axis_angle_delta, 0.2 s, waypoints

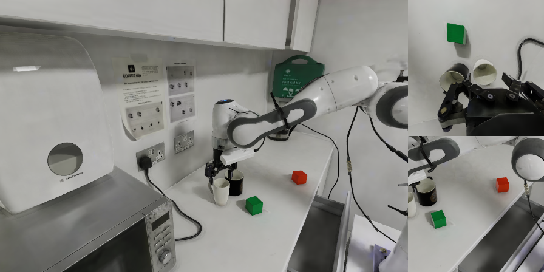R 635 195 110, 2 0 -100, 33 95 1, 88. Camera 238 785 585, 60 -72 -35, -77 -63 -1

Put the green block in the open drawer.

position: -5.9 -2.3 3.0; rotation: 0.01 0.20 -0.98 6.4
